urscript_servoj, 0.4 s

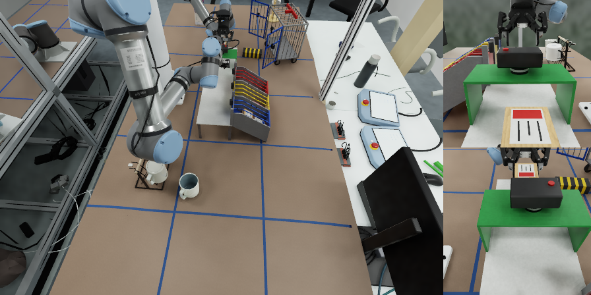R joints 32 -72 116 -51 121 -3, 337 -80 247, 1 64 -77, 100 -1 0, 81. L joints -37 -99 -85 -205 -122 -16, 346 232 192, -1 -93 -37, -100 1 0, 55. Camera 436 -1135 1007, -4 57 -82, 100 7 0
servoj([0.5513, -1.2513, 2.0244, -0.8856, 2.1032, -0.0530]) # right
rq_move(19) # right
servoj([-0.6389, -1.7352, -1.4797, -3.5801, -2.1311, -0.2724]) # left
rq_move(95) # left

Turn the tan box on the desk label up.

rq_move(18) # right
servoj([-0.6333, -1.7477, -1.4473, -3.6086, -2.1277, -0.2729]) # left
rq_move(211) # left
